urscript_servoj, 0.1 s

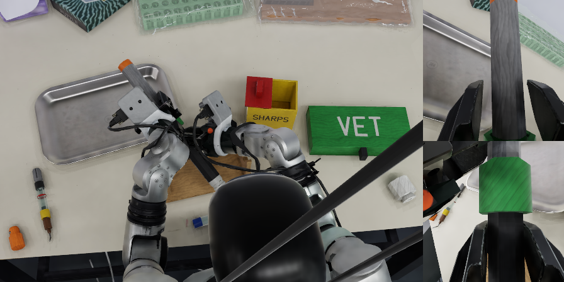R joints -54 0 4 14 37 64 17, 355 89 109, 39 84 -37, 65 -54 -54, 27. L joints -44 13 -3 -10 -63 35 64, 416 137 149, 91 17 -39, 35 -83 45, 39. Camera -104 74 908, 48 -5 -87, -11 -99 0
servoj([-0.9363, -0.0029, 0.0743, 0.2511, 0.6441, 1.1084, 0.3032]) # right
rq_move(170) # right
servoj([-0.7600, 0.2290, -0.0530, -0.1754, -1.1054, 0.6088, 1.1189]) # left
rq_move(132) # left

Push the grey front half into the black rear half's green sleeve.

servoj([-0.9364, -0.0058, 0.0770, 0.2571, 0.6506, 1.1206, 0.3250]) # right
rq_move(255) # right
servoj([-0.7593, 0.2240, -0.0565, -0.1709, -1.0849, 0.5898, 1.1281]) # left
rq_move(130) # left
